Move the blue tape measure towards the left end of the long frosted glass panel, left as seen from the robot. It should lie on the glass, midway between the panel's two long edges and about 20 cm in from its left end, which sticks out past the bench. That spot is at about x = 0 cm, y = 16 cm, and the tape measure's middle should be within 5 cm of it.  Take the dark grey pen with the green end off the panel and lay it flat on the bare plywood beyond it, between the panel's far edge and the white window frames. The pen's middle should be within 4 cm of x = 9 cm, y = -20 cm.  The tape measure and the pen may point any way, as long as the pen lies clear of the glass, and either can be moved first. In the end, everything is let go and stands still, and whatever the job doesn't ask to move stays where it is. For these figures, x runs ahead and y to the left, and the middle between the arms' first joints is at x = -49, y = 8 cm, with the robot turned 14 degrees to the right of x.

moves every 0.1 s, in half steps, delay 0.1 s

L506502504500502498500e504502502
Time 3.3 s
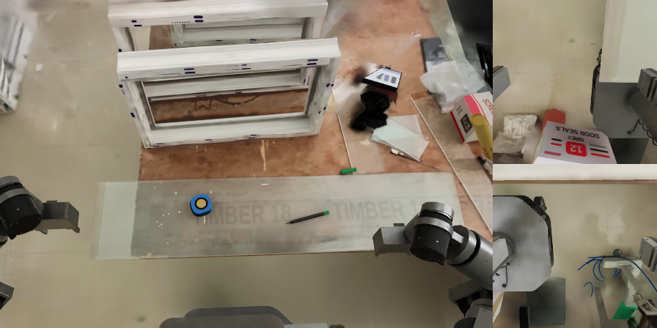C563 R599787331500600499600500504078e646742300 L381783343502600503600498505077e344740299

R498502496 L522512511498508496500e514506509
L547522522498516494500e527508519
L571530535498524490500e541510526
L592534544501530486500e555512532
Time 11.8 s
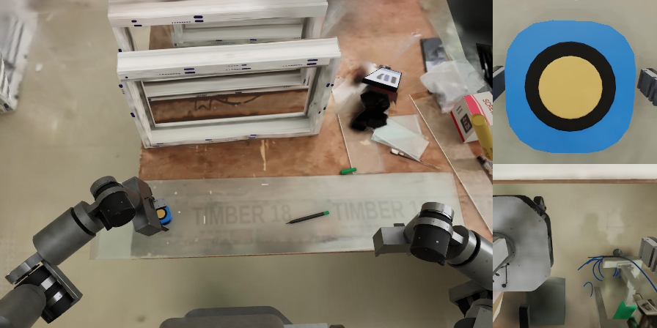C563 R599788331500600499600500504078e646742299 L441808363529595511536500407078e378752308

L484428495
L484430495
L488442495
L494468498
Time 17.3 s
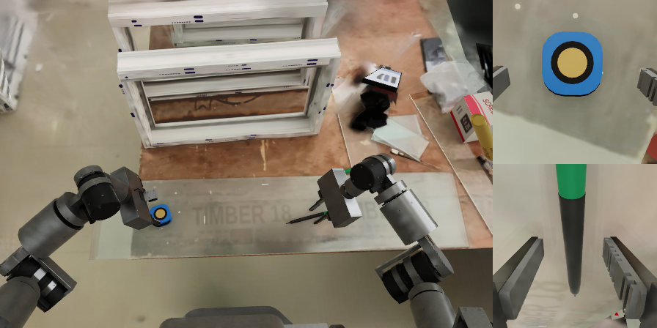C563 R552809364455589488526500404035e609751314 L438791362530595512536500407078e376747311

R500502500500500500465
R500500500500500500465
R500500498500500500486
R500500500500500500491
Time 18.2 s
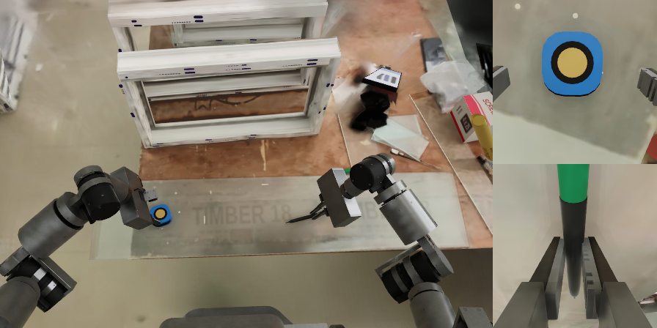C563 R552809365455589488526501404010e609751315 L438791362530595512536500407078e376747311

R474462539512508503491
R466454553514512503491
R461450562516516505491
R459450564518516505491
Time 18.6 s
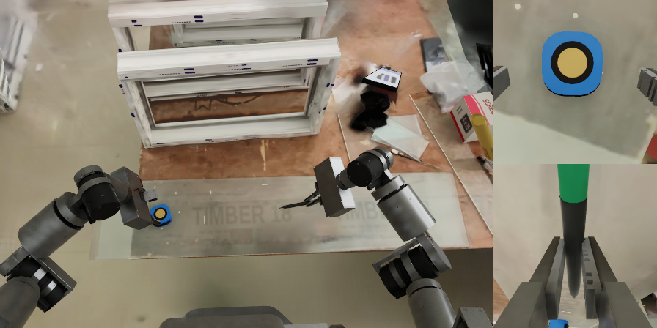C563 R546801374453588500518510402010e607748317 L438791362530595512536500407078e376747311

R459450564518514503491e465486514
R468460551514510501491e467488513
R474472535510508500491
R487486519506504500491
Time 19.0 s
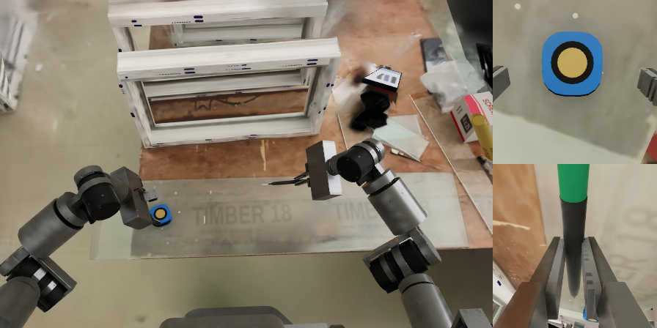C563 R538791386452587514509521403010e601745320 L438791362530595512536500407078e376747311

R496496504
hold
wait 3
R494504506500502500491e498498502
R481518519502506500491e490496504
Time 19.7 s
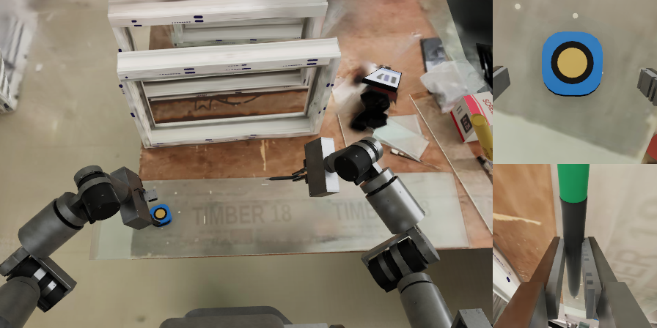C563 R537790387452586516507523403010e600744320 L438791362530595512536500407078e376747311

R464532534508510500491e482492503
R456542546512514499491e476490505
R459546556514516499491e470488505
R465542561518514501491e468488505
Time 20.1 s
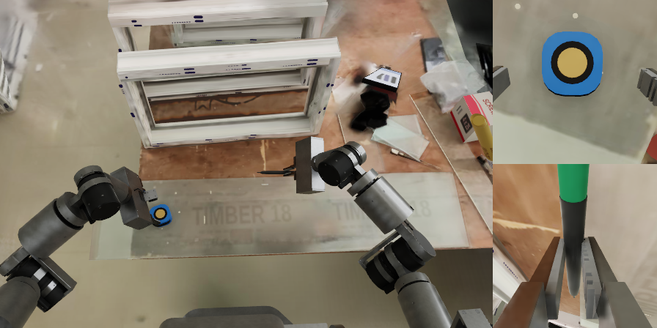C563 R530798396455585526499529404010e596743321 L438791362530595512536500407078e376747311

R475532557518512501491e472490503
R484522547516510499491e476492503
R491510530510506498491e486496501
R495504512e494498500
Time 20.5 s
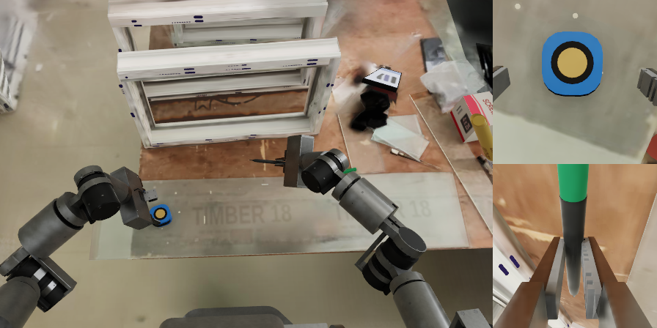C563 R526804407458581540491540409010e591741322 L438791362530595512536500407078e376747311

hold
hold
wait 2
R496506502
R494512506502500502492
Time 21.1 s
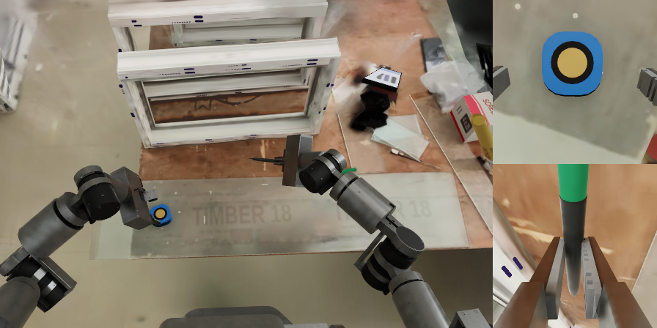C563 R525805408458581541491541409010e589740322 L438791362530595512536500407078e376747311

R492514506
R496516502
R496514500
R498512500
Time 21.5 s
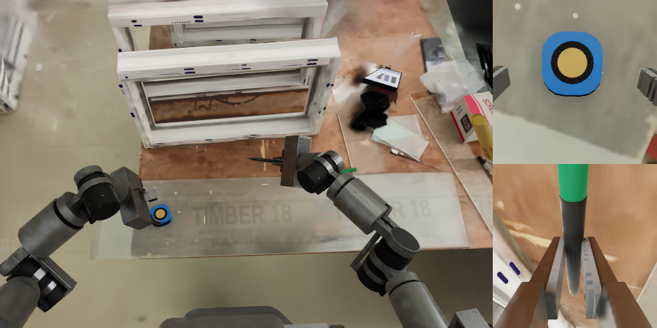C563 R524807409457580542490542410010e587740322 L438791362530595512536500407078e376747311

R500508500
R500506500
R500502500500500500514
R500500500500500500510
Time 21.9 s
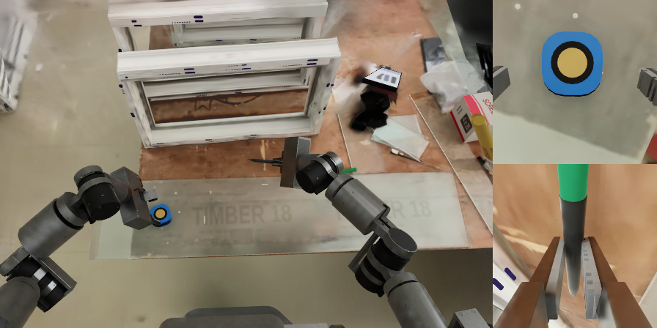C563 R524809409458580542490542410010e586741321 L438791362530595512536500407078e376747311

hold
hold
hold
hold
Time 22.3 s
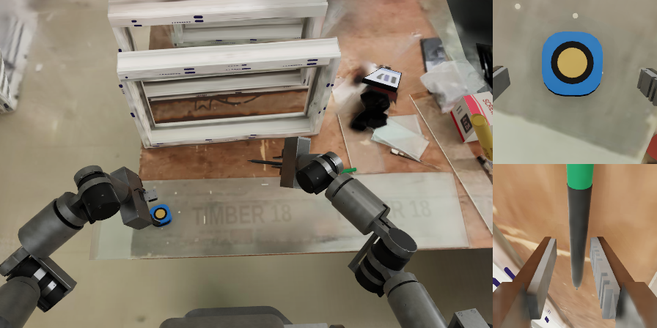C563 R524809409457580542490542410020e586741321 L438791362530595512536500407078e376747311

hold
R504490496
R506478492
R519460485494496500535
R525442477490492500535
R527432477488490501539
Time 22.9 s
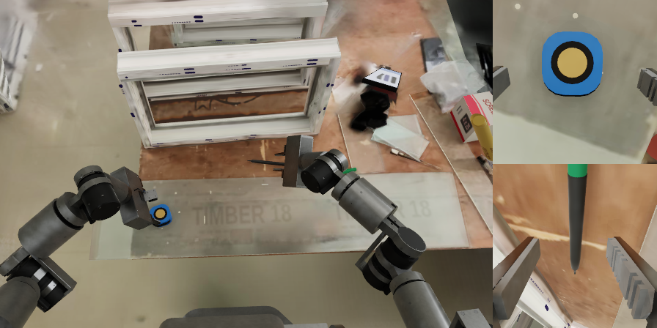C563 R526802406456581538492539408048e591740322 L438791362530595512536500407078e376747311

R527434477488490501523
R521448483490492502505
R517462487492492500500
R506480492494496500500
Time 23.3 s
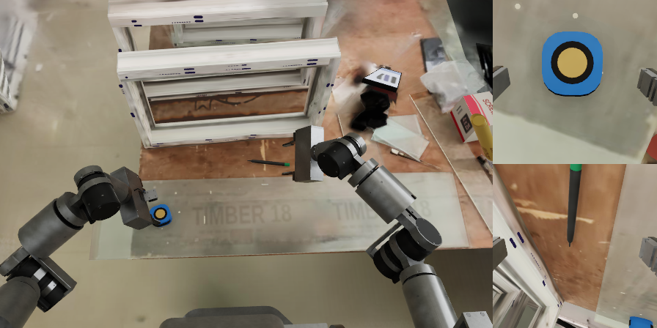C563 R530791402453583530498532405079e598735325 L438791362530595512536500407078e376747311

R502494500e492502500
Re494508498
hold
hold
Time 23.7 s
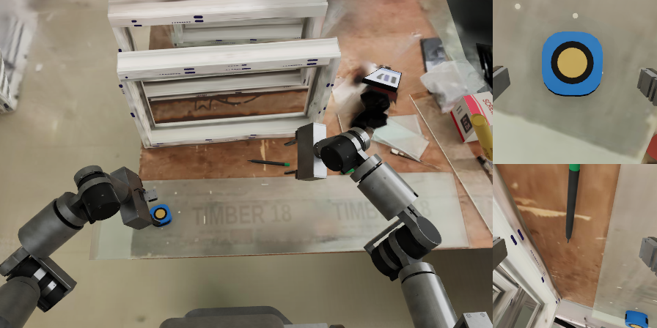C563 R532789401453584527499530405079e597734326 L438791362530595512536500407078e376747311

hold
hold
hold
hold
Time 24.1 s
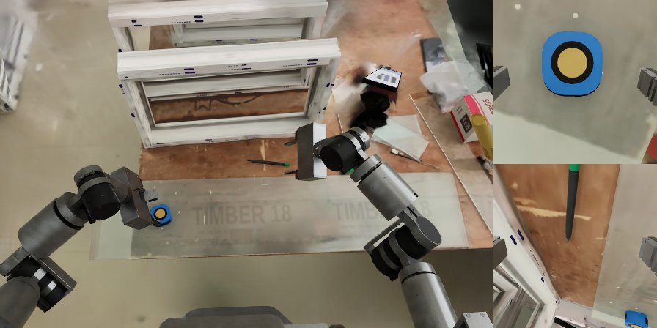C563 R532789401453584527499530405079e597734326 L438791362530595512536500407078e376747311

hold
hold
hold
hold
